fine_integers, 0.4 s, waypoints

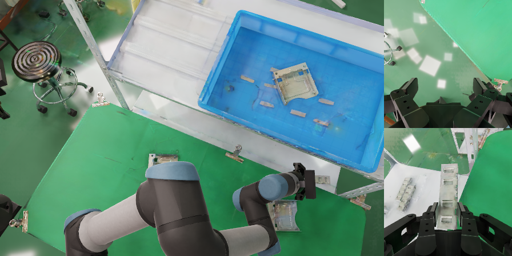R 626 -741 62, 53 -46 -71, -84 -44 -33, 29. L 329 251 324, -1 -1 -100, -65 -76 1, 85. Camera 197 -480 1135, 37 18 -91, 44 -90 0
62639,-74146,6210,23231,-16124,11521,2921,32907,25112,32405,29356,-10909,-175,8493

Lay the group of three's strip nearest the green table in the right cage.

51484,-71686,8907,24234,-15876,9086,2,32903,25113,32398,29356,-10909,-178,8498
